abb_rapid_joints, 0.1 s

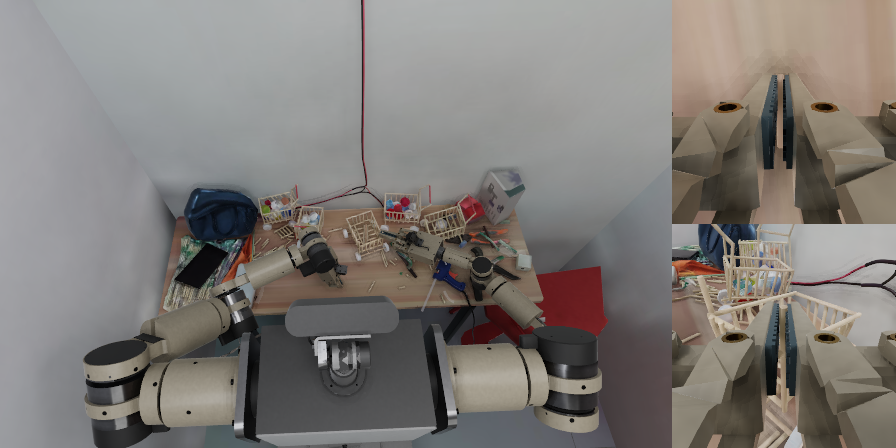R joints 124 -72 42 65 -65 27 -88, 504 -157 134, 52 82 -24, 85 -52 7, 3. L joints -129 -121 154 -48 -31 79 33, 392 -4 19, -3 -24 -97, -99 16 -1, 3. Camera -147 7 1267, 52 -1 -85, -4 -100 -2
T_ROB_R: MoveAbsJ [124.3,-72.0,42.2,64.6,-65.5,26.6,-87.6], vmax, fine, tool0;
T_ROB_R: g_MoveTo 3.4;
T_ROB_L: MoveAbsJ [-129.4,-121.2,154.2,-47.7,-30.9,79.3,32.8], vmax, fine, tool0;
T_ROB_L: g_MoveTo 3.1;

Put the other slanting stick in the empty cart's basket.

T_ROB_R: g_MoveTo 1.8;
T_ROB_L: MoveAbsJ [-127.9,-117.8,152.6,-53.0,-32.3,78.8,33.9], vmax, fine, tool0;
T_ROB_L: g_MoveTo 0.0;
